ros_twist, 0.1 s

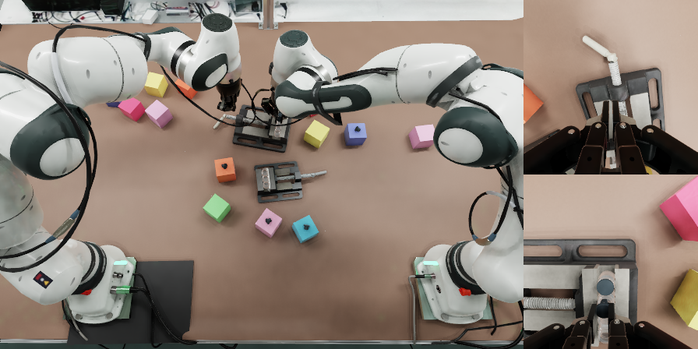R 486 -23 78, -5 7 -100, -19 -98 -6, 15. L 504 133 127, 0 0 -100, 91 -41 0, 6. Camera -85 24 1035, 36 1 -93, 0 -100 -1

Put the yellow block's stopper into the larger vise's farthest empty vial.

right_twist: {linear: {x: 0.005, y: -0.001, z: -0.009}, angular: {x: 0.00, y: 0.00, z: 0.00}}
right_gripper: {position: 0.015}
left_twist: {linear: {x: -0.005, y: 0.004, z: 0.006}, angular: {x: 0.00, y: 0.00, z: 0.00}}
left_gripper: {position: 0.006}
